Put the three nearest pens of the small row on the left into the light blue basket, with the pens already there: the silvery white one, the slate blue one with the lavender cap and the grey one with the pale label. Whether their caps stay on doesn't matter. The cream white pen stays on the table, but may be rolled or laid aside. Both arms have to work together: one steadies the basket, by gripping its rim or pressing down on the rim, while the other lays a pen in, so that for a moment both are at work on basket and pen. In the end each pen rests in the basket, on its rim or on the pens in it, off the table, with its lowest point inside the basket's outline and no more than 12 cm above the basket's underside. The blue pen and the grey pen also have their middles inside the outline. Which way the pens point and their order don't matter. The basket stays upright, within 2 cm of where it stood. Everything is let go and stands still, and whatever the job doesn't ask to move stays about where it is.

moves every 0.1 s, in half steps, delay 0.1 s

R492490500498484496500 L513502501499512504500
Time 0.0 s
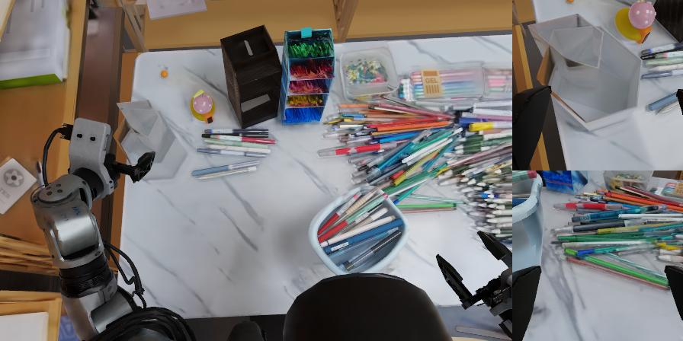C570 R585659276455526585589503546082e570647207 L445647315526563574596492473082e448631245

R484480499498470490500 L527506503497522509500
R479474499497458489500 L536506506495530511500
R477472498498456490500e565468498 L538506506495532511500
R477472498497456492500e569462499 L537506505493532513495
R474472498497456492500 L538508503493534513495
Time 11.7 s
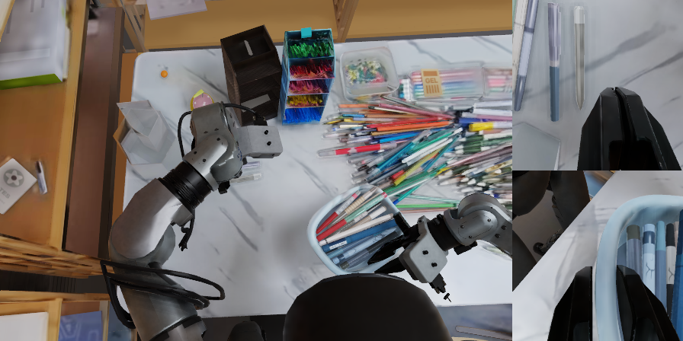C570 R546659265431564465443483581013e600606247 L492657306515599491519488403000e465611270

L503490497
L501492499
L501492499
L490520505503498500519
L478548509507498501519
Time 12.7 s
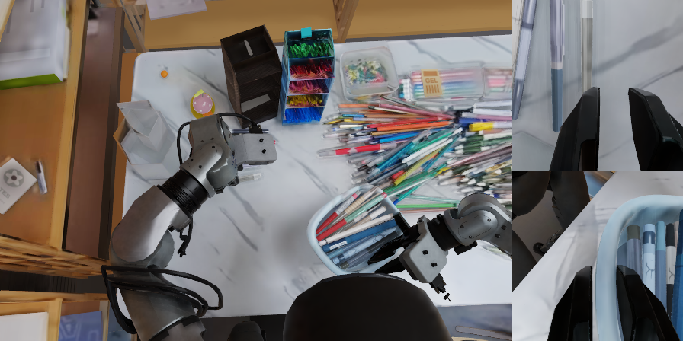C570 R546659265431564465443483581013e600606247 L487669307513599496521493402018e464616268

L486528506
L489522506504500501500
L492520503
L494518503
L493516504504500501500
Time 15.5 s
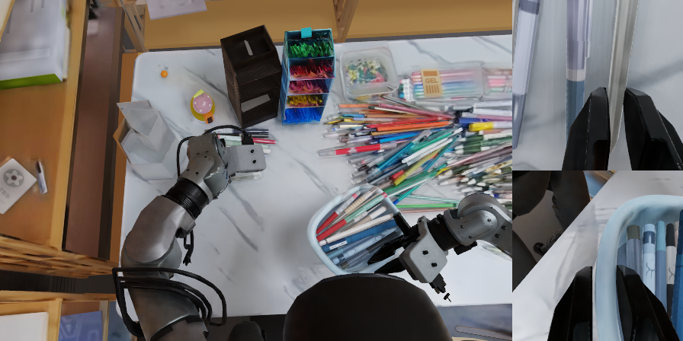C570 R546659265431564465443483581013e600606247 L484685311512599503520501402010e465623267

L500506494497500500491
L500506494497500500491
L500506494
L500506494
L500506494
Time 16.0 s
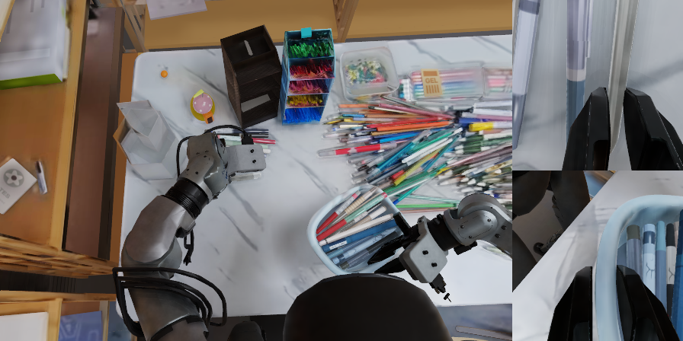C570 R546659265431564465443483581013e600606247 L484685311512599503520501402010e465622267

L500506494
L500506494
L500506494
L500504494
L500506494
L500506494
L500506494
L500506494
L500506494
L500506494
L504478490496500499491
L507452487493500499491
L522412482487498496491
L536386482483496492491
L546378472477496489491
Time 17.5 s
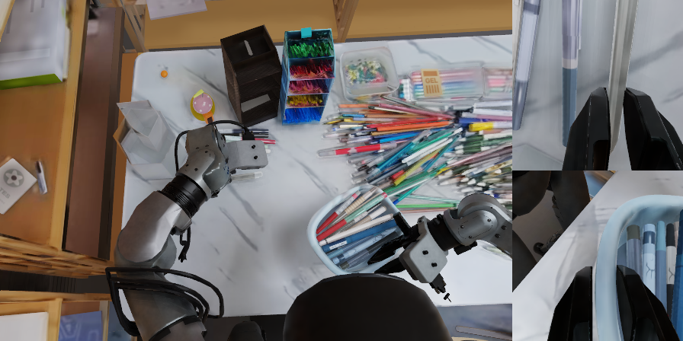C570 R546659265431564465443483581013e600606247 L486673309513599496521494402010e465617268

L550380465476494488491
L565396454473494488491
L579412445471494487491
L583444444474494489491
L578466450480494492491e534466510
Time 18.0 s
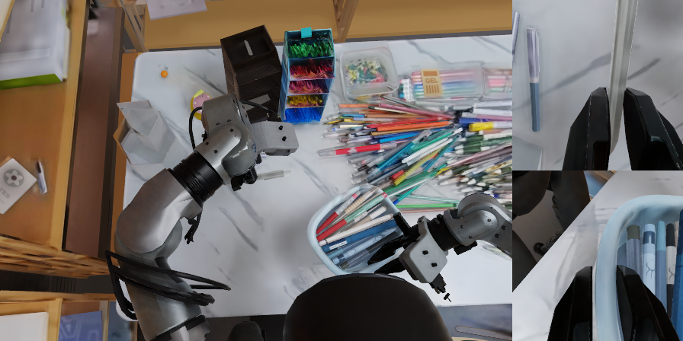C570 R546659265431564465443483581013e600606247 L501652299521595478522474406010e469606272

L575480453483496492491e536472509
L550486467489496495491
L549492466489496495491
L557490466490496493491
L574488460488496492491
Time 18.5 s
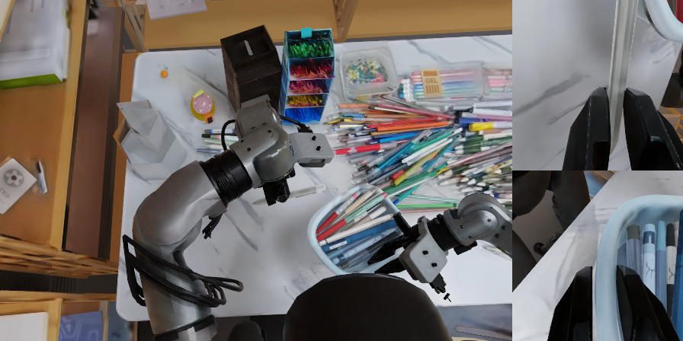C570 R546659265431564465443483581013e600606247 L514650290524592469523463410010e477603274

L553488470493496493491
L553490470491496495491e530488503
L558490467490496493491e535488503
L570490458486498492491
L550492470490496493491
